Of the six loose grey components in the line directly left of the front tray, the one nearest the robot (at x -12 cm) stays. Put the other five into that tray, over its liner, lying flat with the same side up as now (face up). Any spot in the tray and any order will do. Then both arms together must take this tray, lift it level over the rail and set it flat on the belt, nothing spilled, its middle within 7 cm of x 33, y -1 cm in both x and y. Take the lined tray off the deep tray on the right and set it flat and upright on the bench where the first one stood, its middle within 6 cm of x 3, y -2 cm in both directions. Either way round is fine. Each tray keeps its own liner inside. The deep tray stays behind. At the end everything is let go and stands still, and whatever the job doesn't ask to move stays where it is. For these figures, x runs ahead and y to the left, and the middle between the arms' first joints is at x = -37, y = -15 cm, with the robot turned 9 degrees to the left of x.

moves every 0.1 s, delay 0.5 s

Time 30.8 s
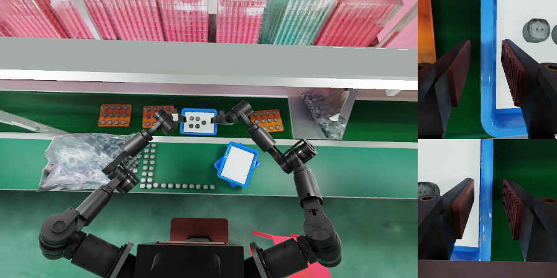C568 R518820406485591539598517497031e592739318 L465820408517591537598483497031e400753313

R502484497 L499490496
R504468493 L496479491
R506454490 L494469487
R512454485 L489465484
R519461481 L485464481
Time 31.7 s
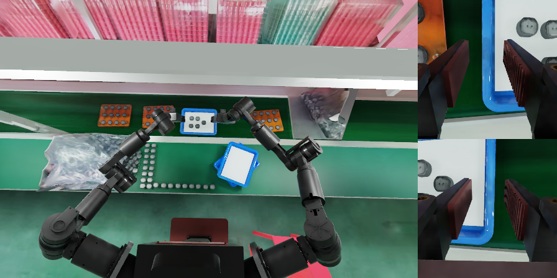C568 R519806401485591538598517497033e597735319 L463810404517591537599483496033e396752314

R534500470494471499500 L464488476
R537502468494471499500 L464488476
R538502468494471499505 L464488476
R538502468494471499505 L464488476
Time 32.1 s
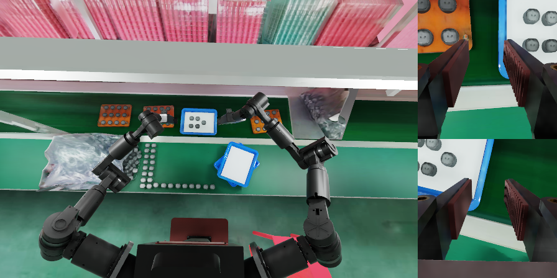C568 R527796392477593530596516523033e610732319 L453798395517591538599483496033e387755313

R537502468493472498506 L466488478
R536502468494472498500e508497498 L468489479
R526501477496480499500e505500498 L478492485
R517501485496487499500 L486495491
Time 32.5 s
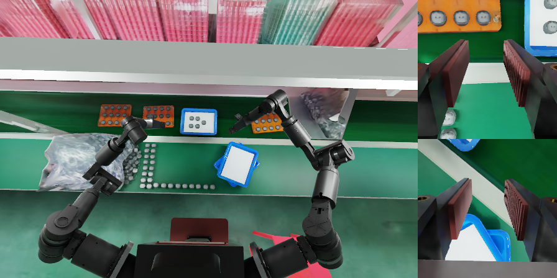C568 R540796378470595509576517563033e623729317 L438793385517591537598483496033e376759309

R508500493498494500500 L493498496
R502499498 L498500499
R500500500
hold
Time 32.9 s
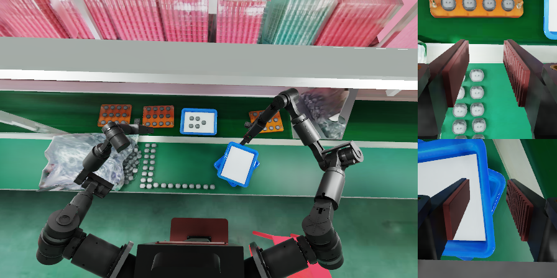C568 R555797365473596489543522588037e629727315 L425788376517591538598483497033e367761305

hold
R499509500
R498517499
R497523498
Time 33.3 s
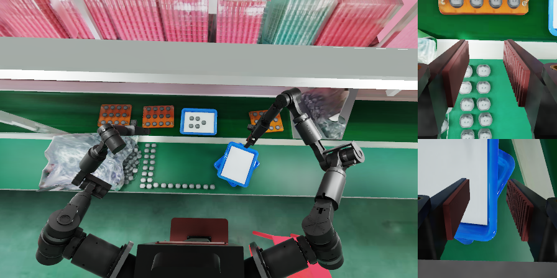C568 R558797362474595484536524590037e630727315 L422787375517591537598483497033e365761304

R497526498
R497520498
R497513498
R498507499500500500468
R500503499500500500468
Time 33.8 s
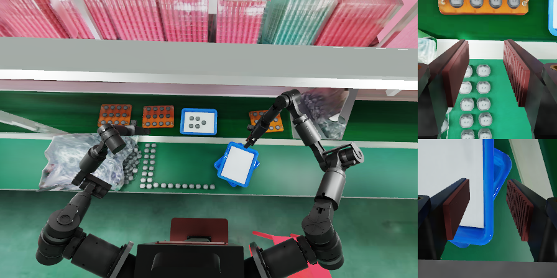C568 R558801362474595485536524590037e630728314 L422787375517591537598483497033e365761304

R501500500500500500479
R500500501
hold
hold
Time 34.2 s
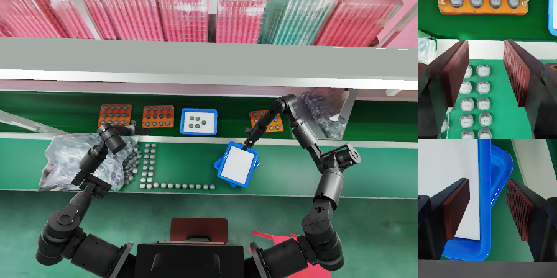C568 R557808362474595485536524590033e629732313 L422787375517591537598483497033e365761304

hold
hold
R501494500499500499490
R500489500
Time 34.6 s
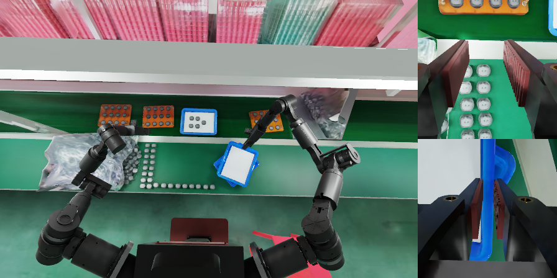C568 R556809362474595485536524590010e629732313 L422787375517591537598483497033e365761304

R494485500498501498490
R489483500498503498490
R486489498499508499490
R487496495500513500490
R482499492500515500490
R477500491500516500490
R473500490500516501490
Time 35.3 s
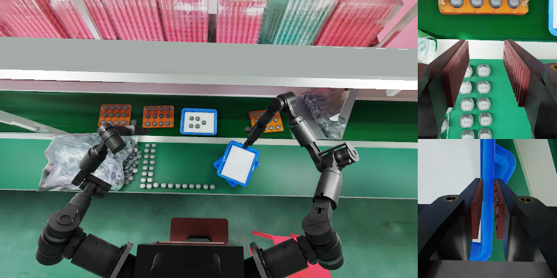C568 R556805362476596483539525589010e627730315 L422787375517591537598483497033e365761304

R473501489500517501490
R473501488501517500490
R472500487501516500490e491517496
R470500486500516501490e487518496
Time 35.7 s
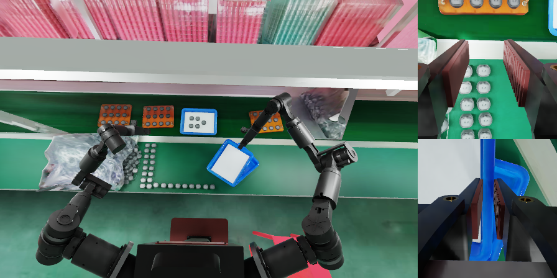C568 R549803359474596487557526578010e626732315 L422787375517591537598483497033e365761304

R469500485500517501490
R468500485501517500490
R466500484501516500490
R465501483500516500490
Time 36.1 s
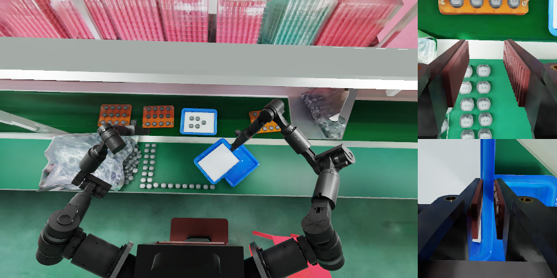C568 R538803356472596495577525559010e625736313 L422787375517591537598483497033e365761304

R464500483500516501490
R464499483501515501490
R464500483501515500490
R470501484500514500490e466513494
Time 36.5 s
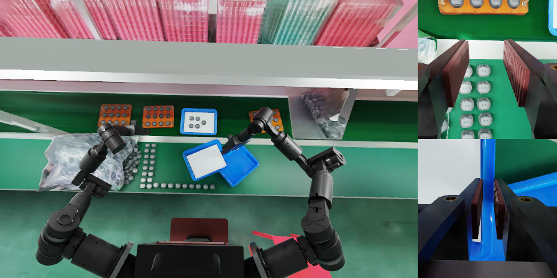C568 R525804350471596504590526535010e618742312 L422787375517591537598483497033e365761304

R477503485500512500490e472513493
R483516491500506500490
R487527496
R493527498
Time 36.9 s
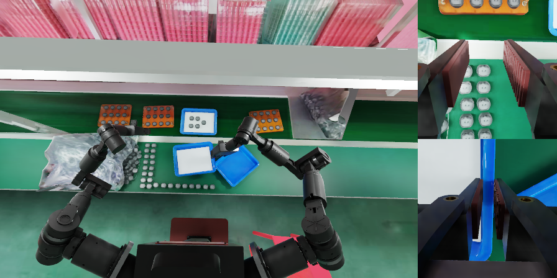C568 R511804345472595512596527510010e607747312 L422787375517591537598483497033e365761304

R499524499
R500517499
R500512499
R500505500500500500520
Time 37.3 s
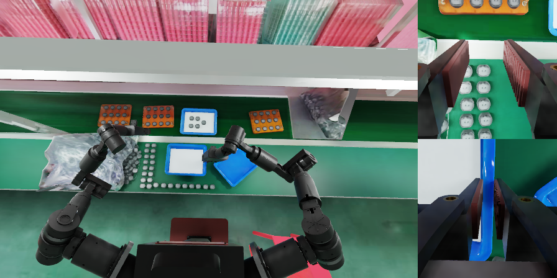C568 R501808341474595516596527497010e597752310 L422787375517591537598483497034e365761304

R500501500500500500520
R500500499500500500518
R500500499500500500506
hold
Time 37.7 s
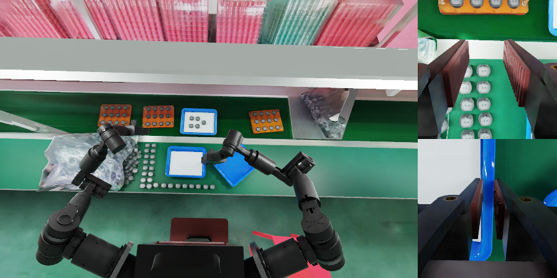C568 R501817341475595516596526497010e597755307 L422787375517591537598483497034e365761304

hold
R501492499
R503485497
R509472495
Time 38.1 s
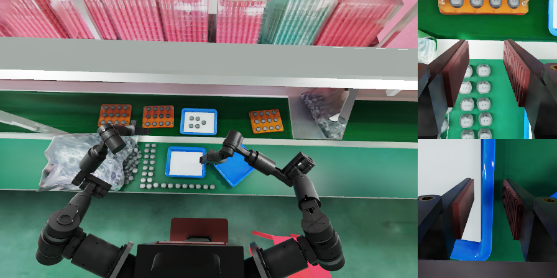C568 R501818341475595516596526497029e597755307 L422787375517591537598483497034e365761304

R512459495
R521457495
R529459495
R535465495
R538470495
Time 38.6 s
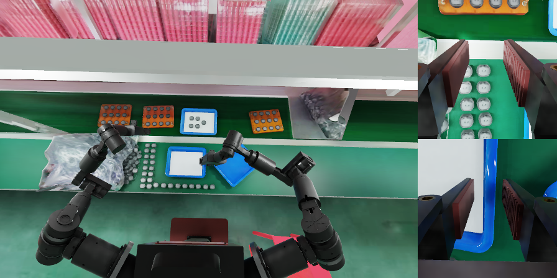C568 R501814338474596515596526497029e598754308 L422787375517591537598483497034e365761304

R528479497
R519487498
R509494500
R502498501
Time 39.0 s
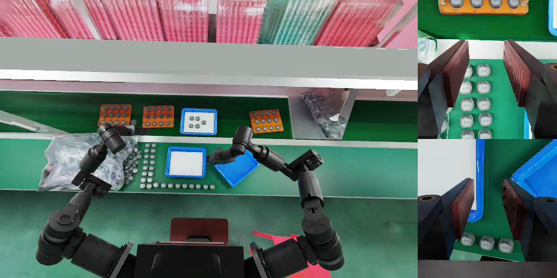C568 R511797336474595515596527497029e603749312 L422787375517591537598483497034e365761304

hold
hold
hold
hold
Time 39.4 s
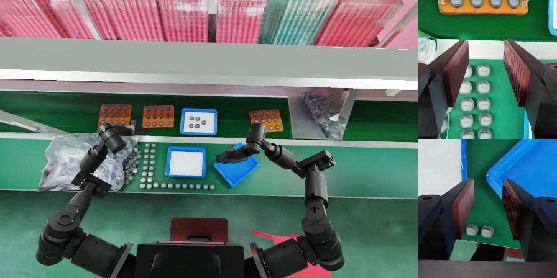C568 R521789334474595515596527497029e611745313 L422787375517591537598483497034e365761304

hold
hold
hold
hold
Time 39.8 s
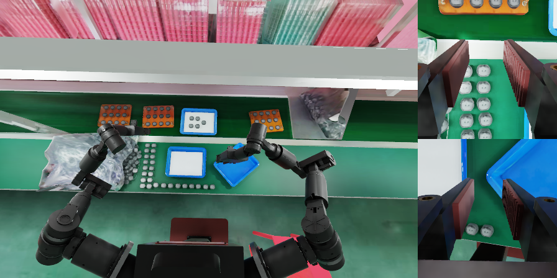C568 R521789334474595515596527497029e611745313 L422787375517591537598483497034e365761304

hold
hold
hold
hold
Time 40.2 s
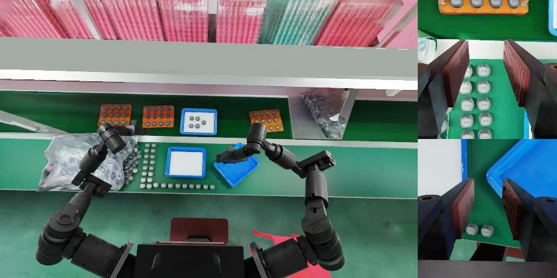C568 R521789334474595515596527497029e611745313 L422787375517591537598483497034e365761304

done
